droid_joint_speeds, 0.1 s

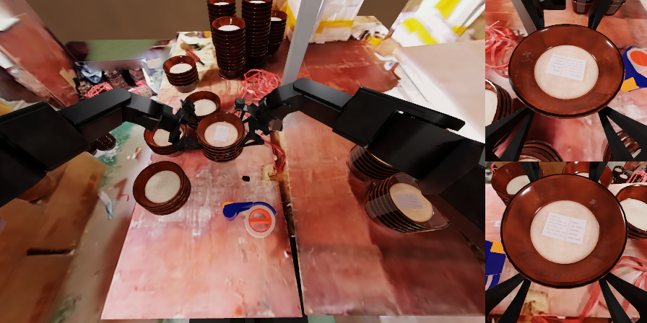R joints -58 16 71 -56 -45 56 31, 593 29 149, -6 67 -74, 100 9 -1, 99. L joints 54 -42 -69 65 41 -60 -13, 580 176 152, 6 -73 -69, -100 -9 0, 98. Torso joints 20. Base. Camera 217 28 599, 50 0 -87, 0 -100 0

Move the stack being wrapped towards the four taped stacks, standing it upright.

[0.00, 0.24, -0.01, -0.29, -0.21, -0.07, 0.20, 0.04, 0.00, 0.00, 0.00, 0.22, 0.25, 0.16, -0.13, 0.05, 0.000, 0.000, 0.000, 0.00]
